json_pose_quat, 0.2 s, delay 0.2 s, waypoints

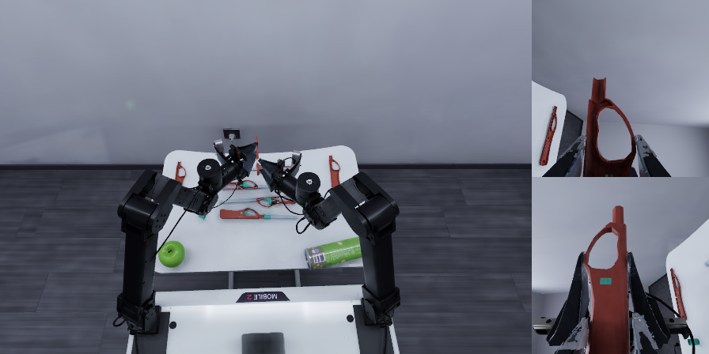R 415 -10 184, 70 71 -4, -5 0 -100, 34. L 468 6 184, 71 -70 -4, 6 1 100, 36. Camera -96 -13 996, 50 -1 -87, -4 -100 -1
{"right": {"position": [0.415, -0.010, 0.184], "rotation": [0.648, -0.661, 0.286, -0.249], "gripper": 0.034}, "left": {"position": [0.468, 0.006, 0.184], "rotation": [0.646, 0.659, 0.292, 0.251], "gripper": 0.036}}

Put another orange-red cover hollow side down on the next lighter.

{"right": {"position": [0.415, -0.010, 0.183], "rotation": [0.647, -0.662, 0.285, -0.246], "gripper": 0.016}, "left": {"rotation": [0.648, 0.659, 0.289, 0.250], "gripper": 0.028}}
